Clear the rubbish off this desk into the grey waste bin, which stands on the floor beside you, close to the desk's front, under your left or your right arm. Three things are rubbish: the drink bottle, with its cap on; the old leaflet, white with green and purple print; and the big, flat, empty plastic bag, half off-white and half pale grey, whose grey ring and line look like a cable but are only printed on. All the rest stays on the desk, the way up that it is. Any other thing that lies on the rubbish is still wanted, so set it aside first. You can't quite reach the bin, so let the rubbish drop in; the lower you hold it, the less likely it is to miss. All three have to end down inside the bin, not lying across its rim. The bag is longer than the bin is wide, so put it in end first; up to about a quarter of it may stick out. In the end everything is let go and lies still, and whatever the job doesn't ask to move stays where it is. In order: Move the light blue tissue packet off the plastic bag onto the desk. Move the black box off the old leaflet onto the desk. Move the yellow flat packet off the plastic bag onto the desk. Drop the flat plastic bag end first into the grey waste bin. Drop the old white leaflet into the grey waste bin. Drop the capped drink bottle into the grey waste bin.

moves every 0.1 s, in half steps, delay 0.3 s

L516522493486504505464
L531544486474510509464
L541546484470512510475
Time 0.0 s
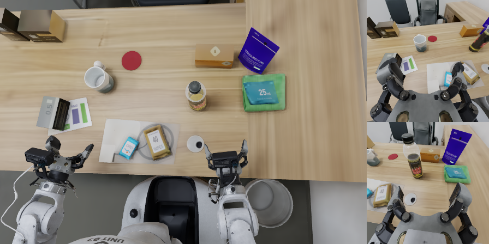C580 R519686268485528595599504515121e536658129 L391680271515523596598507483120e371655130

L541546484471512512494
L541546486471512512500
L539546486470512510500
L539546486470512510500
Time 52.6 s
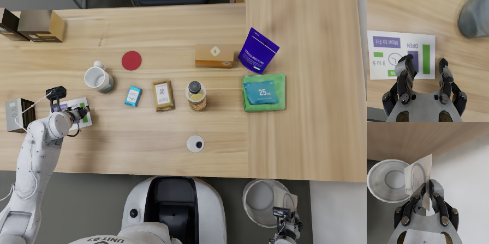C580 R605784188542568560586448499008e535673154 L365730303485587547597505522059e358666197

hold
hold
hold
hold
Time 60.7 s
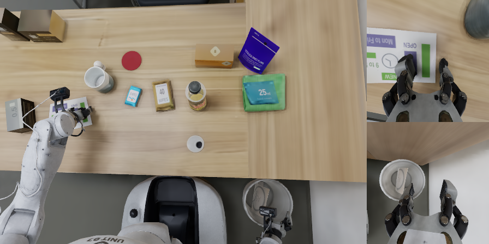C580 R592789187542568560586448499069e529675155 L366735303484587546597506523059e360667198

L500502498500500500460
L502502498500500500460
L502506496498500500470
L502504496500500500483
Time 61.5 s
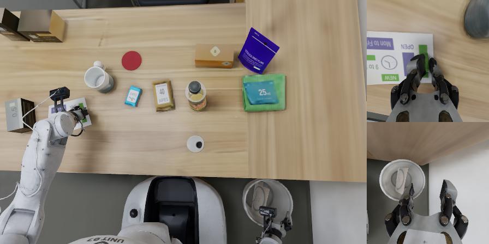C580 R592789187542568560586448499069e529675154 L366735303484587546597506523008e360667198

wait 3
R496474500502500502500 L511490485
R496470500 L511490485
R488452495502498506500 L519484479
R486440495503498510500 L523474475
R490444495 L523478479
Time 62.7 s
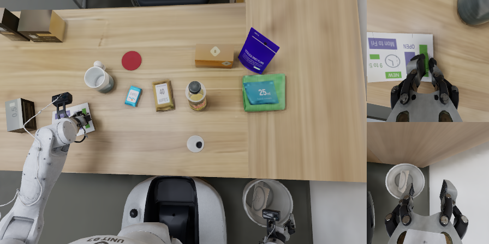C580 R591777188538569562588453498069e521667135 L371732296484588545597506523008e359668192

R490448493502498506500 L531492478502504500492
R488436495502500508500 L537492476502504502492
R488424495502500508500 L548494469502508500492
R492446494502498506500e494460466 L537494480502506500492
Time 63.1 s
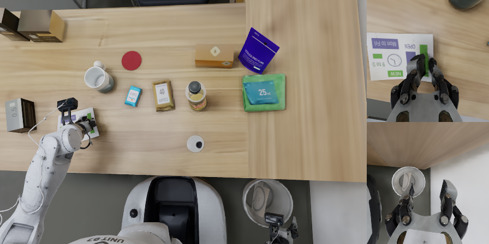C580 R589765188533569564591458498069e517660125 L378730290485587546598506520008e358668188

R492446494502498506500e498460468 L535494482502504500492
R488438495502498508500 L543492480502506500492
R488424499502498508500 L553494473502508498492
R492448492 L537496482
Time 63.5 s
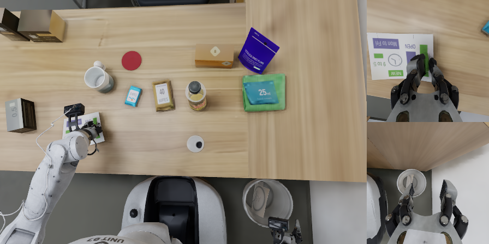C580 R587753188529569566593463498069e515652118 L385729285486587547598506517008e359669185

R492446496502498506500 L539494486502504500492
R486438497503498510500 L547492488502506502492e528512493
R488426499502498508500 L559494485502508500492e534514490
R492448496 L543496488
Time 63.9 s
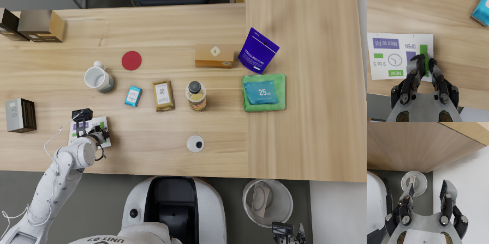C580 R585741188525569568595468498069e513644113 L393729280488587548599506514008e360670182

R488450507502500506500 L542494492500504498492
R481442515503500510500 L550494495502506500492
R479430523505498510500 L560492497502508500492
R485452515502498506500 L542494500e534510496
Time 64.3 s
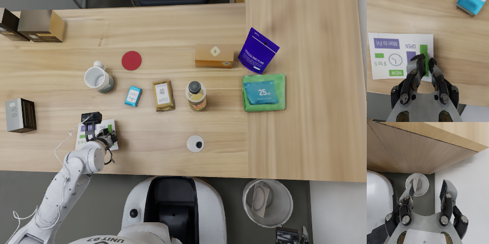C580 R582729189520569570596473499069e511637109 L402729277490587548599506510008e365672181

R481462525500500506491 L540492504502504498492e540512494
R472462540500500508491 L550496499502504498492
R467454554503498510493 L558496499502506500492
R478470535502498506500 L542494502
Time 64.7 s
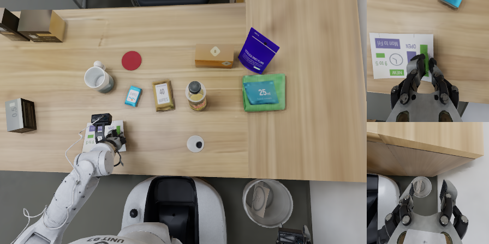C580 R579719193515568571598479499068e509633108 L411729276492587549600506506008e370673182

R478480541502498504500 L540492506502504500492e534506500
R473488552500500508500 L548494503502506500492e544508498
R464482570503500510500 L562496499502506498492
R475486551 L542498500
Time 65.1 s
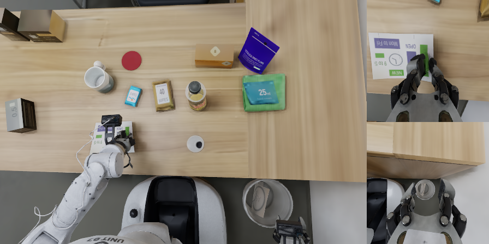C580 R574713202511568572599485499060e509633108 L421729275493587549600506503008e376675182

R473490553502498504500 L542494504502504500492
R469496560500498506500 L546492506504506500492
R462492574502498508500 L558492503502508498492e550502497
R475492553 L540494504e546502492
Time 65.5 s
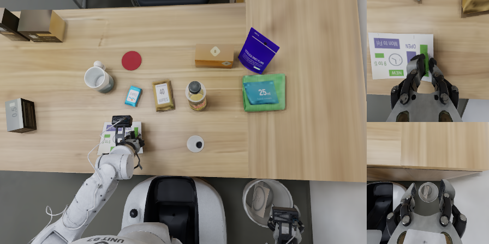C580 R569711212509569572599489498060e510637109 L430729274495587549600506500008e384676182

R473492553502498506500 L542498500502502498492
R471494560500498508500 L546498502502504500492
R464490574502498508500 L558496501502506500492
R475492555 L540494506
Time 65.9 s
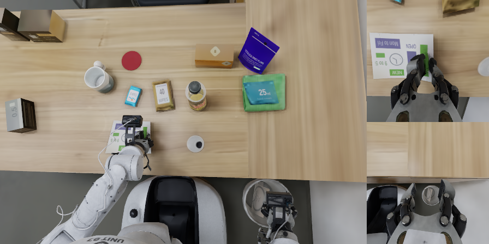C580 R564710223506569572600493498060e513644113 L440728274498586550600505496008e391676182

R471492554502498506500 L538498506e536496500
R469494560500500506500 L540502508502502500492e540496500
R466490570502498508500 L548506501500504500492
R473492553502498506500 L530506504
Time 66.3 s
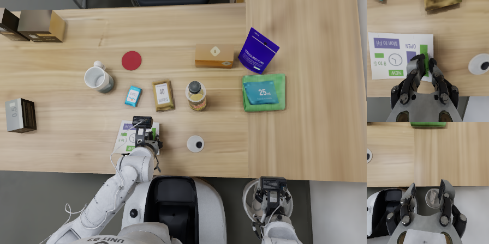C580 R559709234502569572600498499060e517652118 L449729273499586551600505494008e397676183

R478494543 L526502507
R480498539500500504500 L520502507
R487498527e511516519 L514500507e499500512
R491498520 L510498507
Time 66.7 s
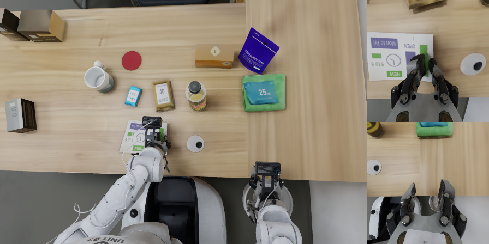C580 R553708245500569573600502499060e521659124 L456731272499587550600505492008e403675184

R489500519 L511498509
R487498523500498502500 L512500507
R489500519 L512498507
R495500510e503508510 L506496508e495500510
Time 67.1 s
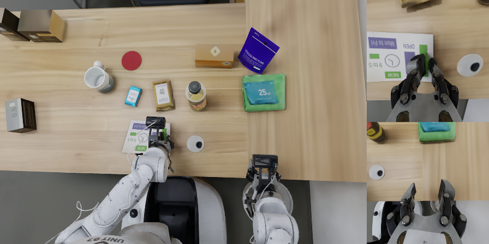C580 R551708250499569573600504498060e522662128 L459732272499587550600506492008e404674185

R494500508 L506496508
R494500508498500502500 L505498510
R493500512 L506498508
R493500514 L508496508
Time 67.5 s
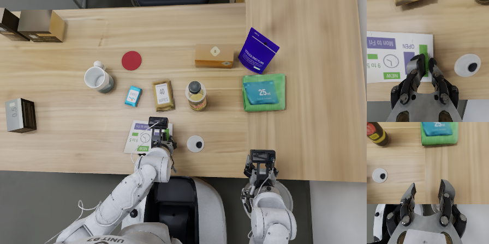C580 R549708253497568573600505499060e523664131 L461733272499587550600505492008e405674186

R493500510 L506496508
R496500504 L502496508
L500494508
L500494508
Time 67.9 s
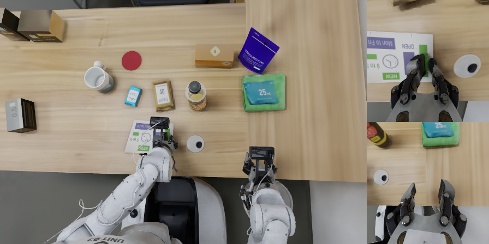C580 R548708256497569573600506499060e524666133 L462733272499587550600506492008e405674187

L500494508
L500494506
L500496504
hold
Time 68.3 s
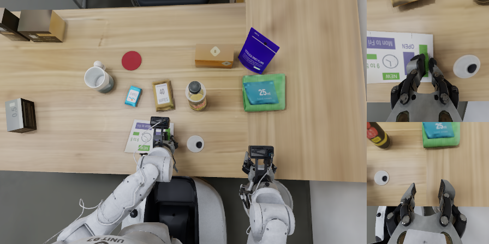C580 R548708256497569573600506499060e524666134 L462733273499586550600506492008e405674187

hold
L500500500502500500540
L500500500502500500540
L500502498500500500534
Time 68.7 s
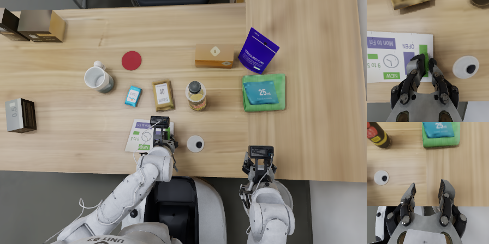C580 R548708256497569572600506499060e524666134 L462733273499586551600506492008e405674187

L500502498500500500514
hold
hold
hold
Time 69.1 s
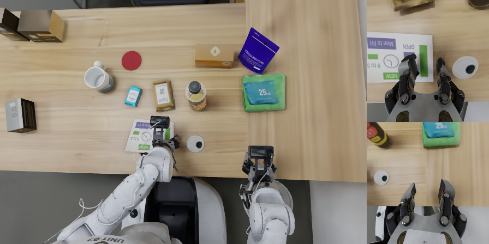C580 R548708256497569572600506499060e524666134 L462732274499586552600506492047e405674187

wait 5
R474504505498500502500 L482476503
R448508511496498502500 L462452506
R431506516496496502500 L455438512
R429506516 L446450511504502498500
R429504518496498502500 L436460509508502498500e466508468
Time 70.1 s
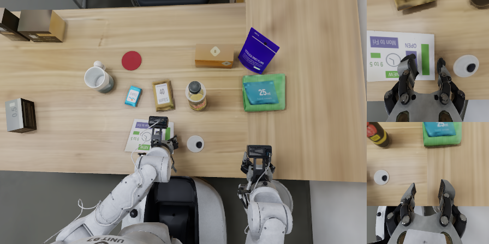C580 R545709256497570571600505499060e523667134 L460730273499586551600506492048e403674187

R429506516494498502500 L428470504508500500500e468506458
R431502518 L428478498506498500500
R429504516496496502500 L426482500508500500500
R429506516494496502500 L426484500510502499500
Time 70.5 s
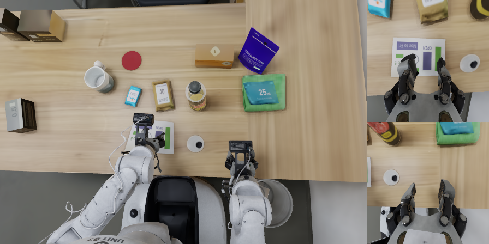C580 R532711259496573568600505500060e520669138 L449721275501584554599505491048e396676184

R457502512 L452490501
R454504510 L452490501504500500500e480498471
R446508511496500500500 L442486501506500500500e472496463
R429510514494498502500 L422484500510498499500
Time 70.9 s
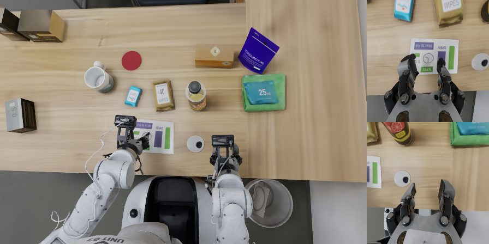C580 R520712262494575566600505502060e517672142 L436717275501581559599505491048e387676177

R429506518496498502500 L422484498510500499500
R429508516496496504500 L422484500508500500500
R429508516494496504500e480512533 L422484500508500502500
R458504510 L450490501506500502500
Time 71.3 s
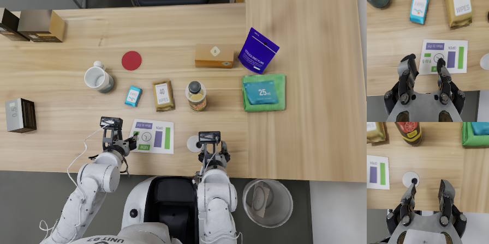C580 R509713264495577564600505503060e514675146 L424714275502578563599505490048e380675171

R457502512 L452490499506500500500
R446506511496500500500 L440486501508502500500
R429508514494498502500 L420484502510500501500
R455502512 L450490501
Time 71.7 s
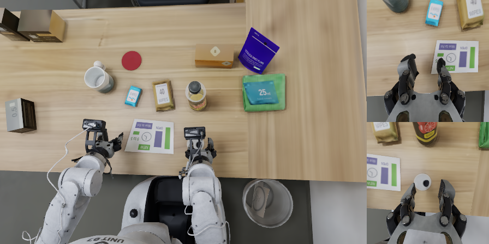C580 R499715267492579561600506504060e510677152 L412712275503574567599505490048e371673165

R456504510498498502500 L450490499504500502500
R446508511496498500500 L440486499506502500500
R429508514494496500500 L420482500510500501500
R454502510 L450490499
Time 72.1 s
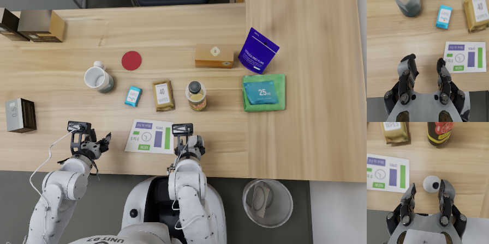C580 R489716269492580559600506505060e505678156 L401709275504571570599505489048e365669160

R458508510498498502500e469498518 L450492499504500502500
R451518513496500502500e465498522 L440486501506502500500
R439520511494498502500 L426484502508500502500
R458510510 L450490499506498502500e495486478
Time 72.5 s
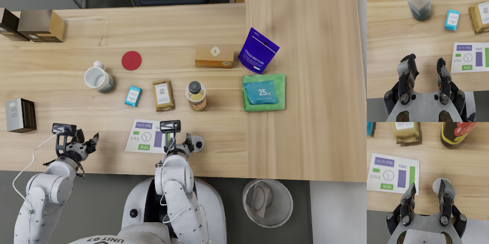C580 R479718271491582557600506507060e500679161 L390706275505568574599505489048e359665155

R474514507 L460494498504500500500
R480520505498500502500 L464492500504500500500
R482522503 L458492500504498502500
R484516505498500502500e507504518 L468494500
